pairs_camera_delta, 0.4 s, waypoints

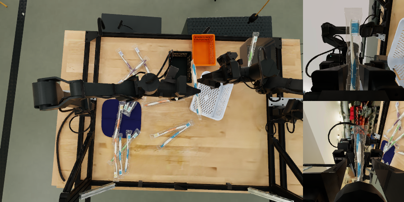R 184 -79 631, -99 9 -6, -4 12 99, 53. L 162 -32 627, 100 6 5, -6 11 99, 18. Camera 873, 0 -10 -100

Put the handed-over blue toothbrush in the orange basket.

R: position x=-25 y=+2 z=-2 rotation rx=+0.7 ry=-0.1 rz=+0.2 grip=-40 | L: position x=+0 y=+1 z=+2 rotation rx=-0.1 ry=-0.7 rz=+0.1 grip=-18
